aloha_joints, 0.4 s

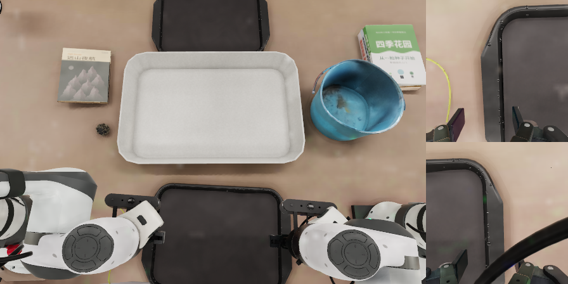R joints 73 -14 29 -170 18 157 88, -45 -205 81, 0 0 -100, -3 -100 0, 65. L joints -79 -9 -20 -167 -8 159 -89, -38 193 81, 1 0 -100, -3 -100 0, 65. Camera 1 3 860, 28 1 -96, 2 -100 0
[-1.385, -0.155, -0.348, -2.923, -0.132, 2.771, -1.556, 0.74, 1.282, -0.237, 0.501, -2.965, 0.306, 2.747, 1.544, 0.74]

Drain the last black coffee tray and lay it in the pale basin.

[-1.340, 0.054, -0.338, -2.896, 0.045, 2.941, -1.681, 0.74, 1.156, -0.031, 0.576, -2.971, 0.052, 2.955, 1.736, 0.74]
